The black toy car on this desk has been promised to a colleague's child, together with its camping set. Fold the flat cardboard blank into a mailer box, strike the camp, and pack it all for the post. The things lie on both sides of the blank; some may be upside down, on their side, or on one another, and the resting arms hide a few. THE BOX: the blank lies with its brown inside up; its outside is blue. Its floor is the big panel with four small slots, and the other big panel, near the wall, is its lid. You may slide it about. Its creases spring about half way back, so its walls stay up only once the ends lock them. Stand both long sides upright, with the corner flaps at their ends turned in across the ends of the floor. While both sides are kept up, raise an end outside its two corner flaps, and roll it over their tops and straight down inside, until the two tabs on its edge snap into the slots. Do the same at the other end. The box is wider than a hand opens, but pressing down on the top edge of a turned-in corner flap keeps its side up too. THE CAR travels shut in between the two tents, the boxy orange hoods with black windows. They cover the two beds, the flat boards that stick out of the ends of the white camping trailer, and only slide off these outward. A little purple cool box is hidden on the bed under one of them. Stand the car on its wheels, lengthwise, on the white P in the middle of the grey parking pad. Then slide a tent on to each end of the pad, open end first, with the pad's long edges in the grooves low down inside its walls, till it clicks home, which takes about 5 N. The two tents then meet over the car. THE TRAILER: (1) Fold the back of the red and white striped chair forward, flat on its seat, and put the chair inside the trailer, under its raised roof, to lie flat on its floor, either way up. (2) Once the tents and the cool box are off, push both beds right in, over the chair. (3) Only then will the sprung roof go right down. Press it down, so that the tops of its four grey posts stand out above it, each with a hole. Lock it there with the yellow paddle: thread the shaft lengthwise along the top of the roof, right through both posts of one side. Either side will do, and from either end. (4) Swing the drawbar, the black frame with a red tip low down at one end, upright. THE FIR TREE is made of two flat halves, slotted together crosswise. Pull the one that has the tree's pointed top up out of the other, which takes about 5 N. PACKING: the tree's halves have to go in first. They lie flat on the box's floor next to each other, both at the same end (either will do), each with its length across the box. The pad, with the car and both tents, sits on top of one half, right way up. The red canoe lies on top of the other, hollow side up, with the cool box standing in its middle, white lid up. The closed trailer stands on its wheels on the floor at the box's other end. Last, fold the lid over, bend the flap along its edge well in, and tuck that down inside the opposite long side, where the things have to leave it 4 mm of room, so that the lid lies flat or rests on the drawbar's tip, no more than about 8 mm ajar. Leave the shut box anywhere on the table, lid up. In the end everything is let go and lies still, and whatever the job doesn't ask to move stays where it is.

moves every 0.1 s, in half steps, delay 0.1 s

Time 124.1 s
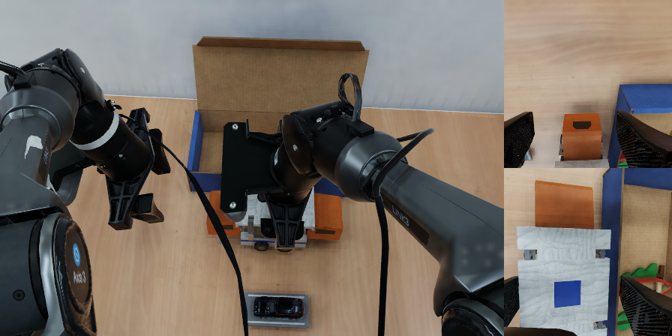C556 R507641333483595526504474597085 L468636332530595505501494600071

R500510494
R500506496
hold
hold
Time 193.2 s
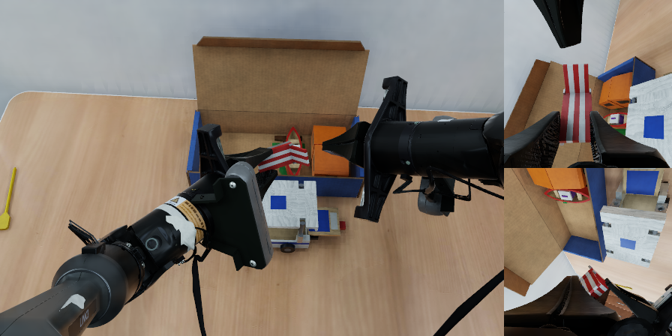C556 R523616337440565547475540412000 L506621335564527571521584449027

R447510488
R453504485
R457498487
R463498488
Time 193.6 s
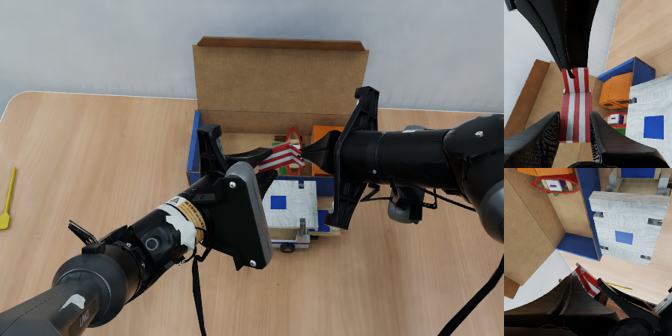C556 R516619336441566547474540412000 L506621335564527571521583449027

R467498492
R470500494
R472500494
R476500496
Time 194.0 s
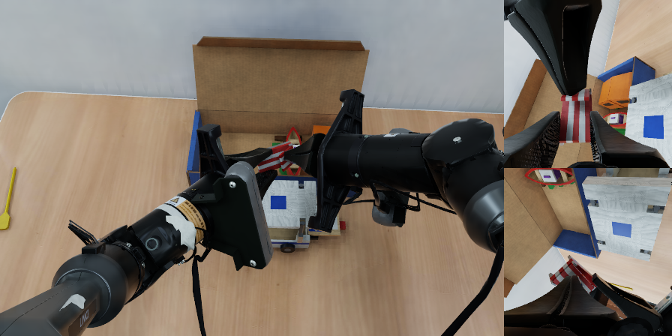C556 R512620336441565548474540412000 L506621335564527571521583449027

R478502499
R478504501
R482506503
R488504503
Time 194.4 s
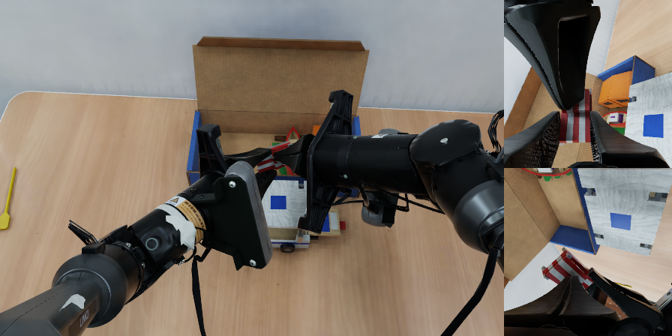C556 R509620336440565547474540412000 L505621336564528572521583449027

R490502501
R494502500
R494502500
R496500500
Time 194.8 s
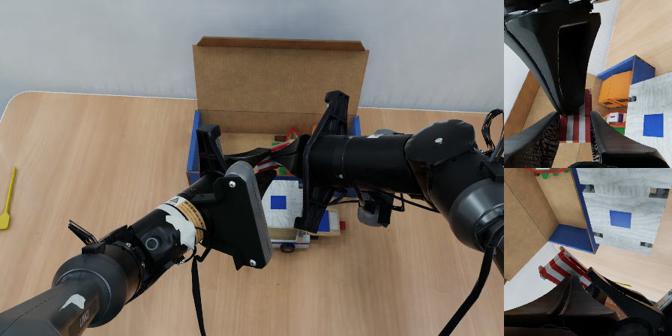C556 R508620336440565547475540412000 L505621336564528572521583449027

hold
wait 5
R515484487500500502500 L500500498
R530468472
R546478465496500498514
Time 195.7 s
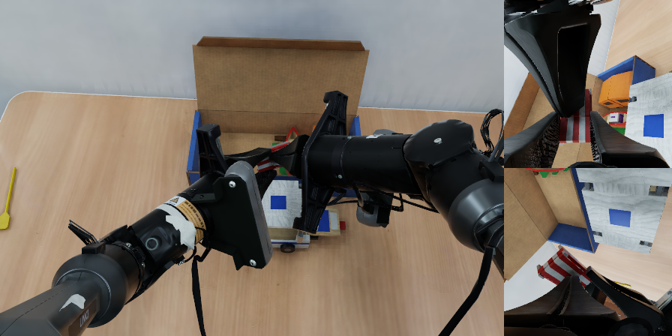C556 R508619335440565547474540412000 L506621335564527572521583449027

R555498460489496493509 L494508500
R568546467475490488522 L492484501504496500490
R579582477463484484517 L494458498512494495490
R585604484455480487528 L495456490505486480490
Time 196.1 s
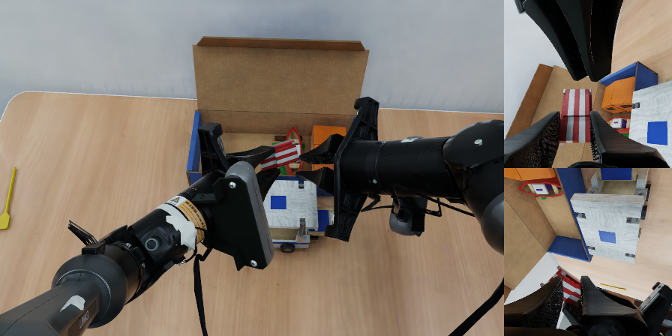C556 R518622332442570541475533409021 L506619335566524571522584451027

R587612486453476489519 L495464482496480464490
R589610484454472495527 L494478468478468437490
R589608484456470499520 L493486460464460418490
R559568484470476500509 L491492457456458407490
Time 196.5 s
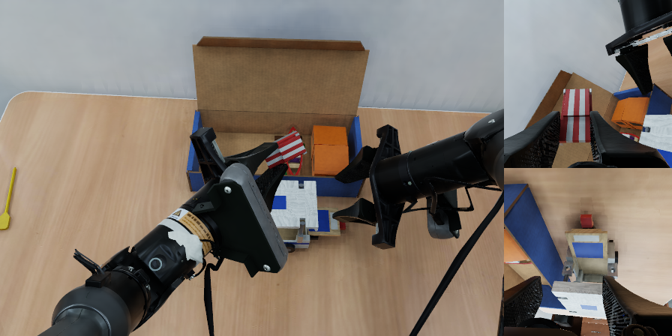C556 R532641332443581515486508401058 L508613331563513577544575452027

R529528484486484501500 L485498459452458405490
R509500485496492502500 L481510459442462410490
R503492486498494502500 L481516459434466412490
R501492488 L481524459426466413490
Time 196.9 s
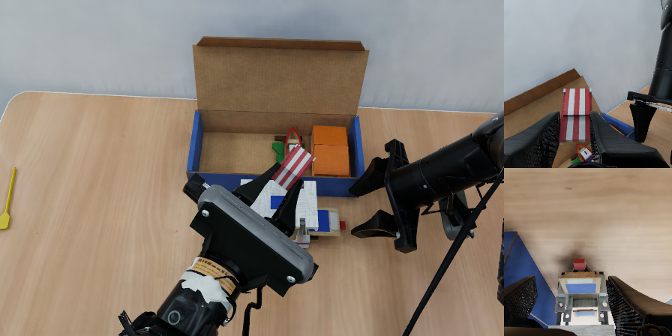C556 R538648331442581504492499400063 L510610322551504586582528450027

R501492488 L485534459418468415490
R501494490 L487538463425470431490
R502494494 L492538466434474444490
R502496498 L494546472450478465490
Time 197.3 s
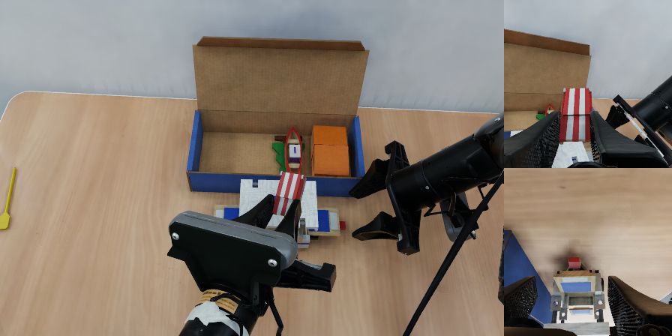C556 R538648330441581502493498400063 L509613316543518589589475462027

R502496500 L497552478461482481490
L497574486475488512490
L499594492483494539490
L500628496487498571490
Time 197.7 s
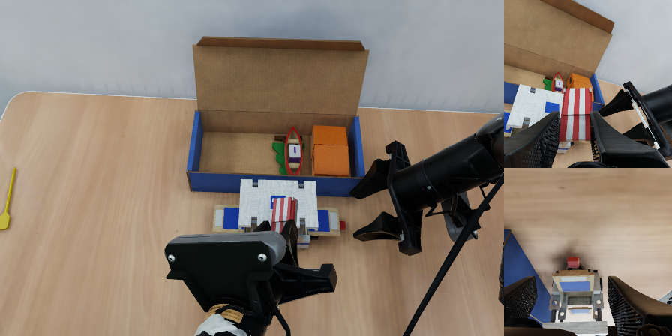C556 R538647330441581502494498400063 L509622312534534587589457482027

L498654496488498593490
L498612496490500567490
L500558496494500532490
L500518498497500510490
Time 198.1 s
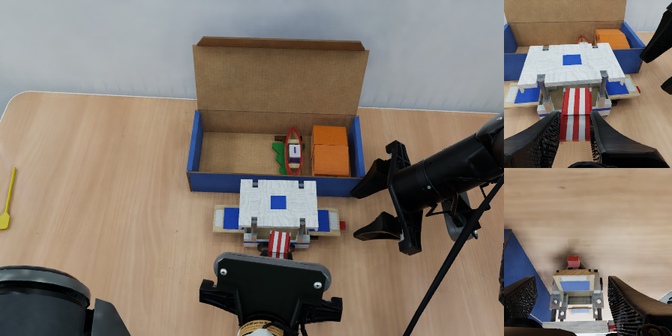C556 R538647330441581502494498400063 L508642312515549586599497484027

L500510498
L498508498
L496508498
L496506498
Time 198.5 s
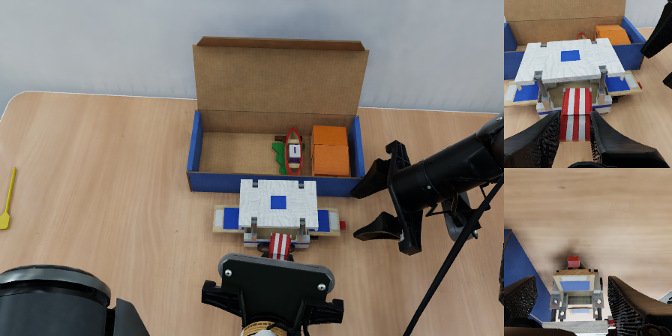C556 R538647330441581502494498400063 L509643311514550586599499484027

L498506498
L498504498
hold
hold
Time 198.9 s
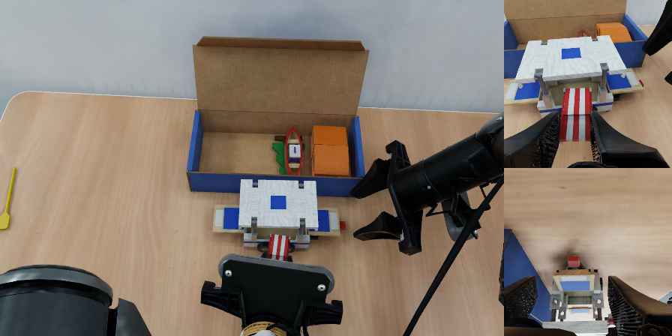C556 R538647330441581502494498400063 L508644311514551585599500484027

hold
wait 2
L501510522500492498490
L503522546498484498490
L508524556496484498490
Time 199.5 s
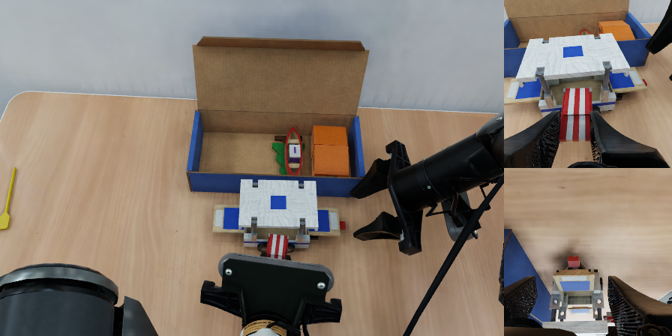C556 R538647330441581502494498400063 L508645313511551585599501487027

L514520553498488496490
L512512535500494498490
L510508531
L508506530500500498490
